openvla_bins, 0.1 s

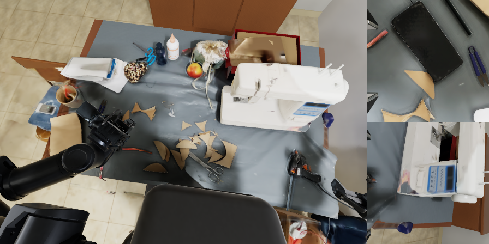R 509 164 561, -8 -63 77, 100 -8 4, 107. L -232 48 712, -9 12 99, 61 -78 15, 82. Camera 796, 0 -28 -96

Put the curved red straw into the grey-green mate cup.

128 128 128 128 128 128 255 130 134 130 125 128 114 186
